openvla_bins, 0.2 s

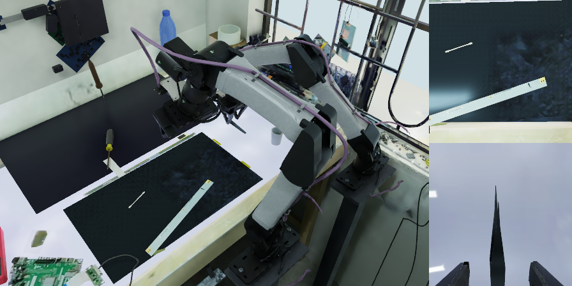R 65 -88 1357, 0 74 67, 77 -43 47, 37. L -81 -43 903, -30 43 85, 76 -43 49, 90. Camera 870, 0 -74 -67

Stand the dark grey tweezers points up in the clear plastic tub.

128 130 130 128 128 128 107 128 128 128 128 128 128 255
